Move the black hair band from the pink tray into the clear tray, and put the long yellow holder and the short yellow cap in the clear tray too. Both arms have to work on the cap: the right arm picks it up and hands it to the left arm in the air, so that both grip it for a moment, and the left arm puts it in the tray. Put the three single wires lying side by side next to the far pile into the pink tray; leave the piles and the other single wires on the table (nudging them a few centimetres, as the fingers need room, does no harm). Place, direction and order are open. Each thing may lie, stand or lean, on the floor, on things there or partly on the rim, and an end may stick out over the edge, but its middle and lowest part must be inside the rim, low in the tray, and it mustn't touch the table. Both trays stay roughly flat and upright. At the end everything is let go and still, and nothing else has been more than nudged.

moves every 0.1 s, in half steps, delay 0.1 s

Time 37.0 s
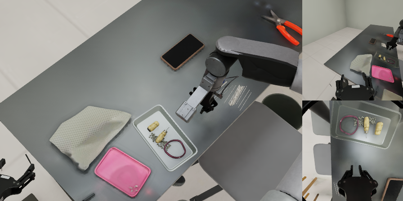C564 R541735357492600496425497566020e620657329 L419694298517553583598500481069e431661164

R546510535504506496500
R544514534504504498500
R527508521
R529506520502504496500
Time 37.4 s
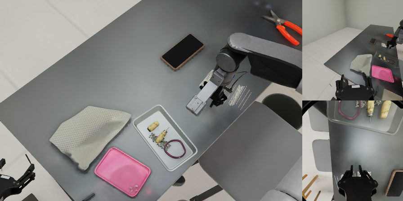C564 R549737363493600499427496568020e623660326 L419694298517553583598500481069e431661164

R537508524502502494500
R537514516500502494500
R531516512498502494500
R525512513
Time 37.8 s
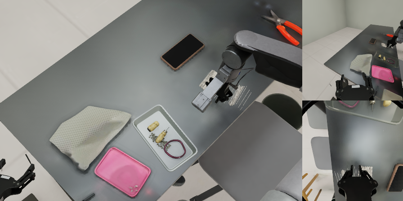C564 R554738367495600501428496569020e625661325 L419694298517553583598500481069e431661164

R523508515502502498500
R517506515
R513506513
R510504509
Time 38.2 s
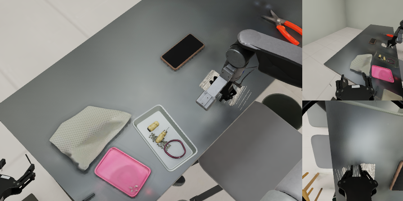C564 R557739369496600501428496569020e626661324 L419694298517553583598500481069e431661164

R510506507
R510508509
R511508511500502498500
R510506509
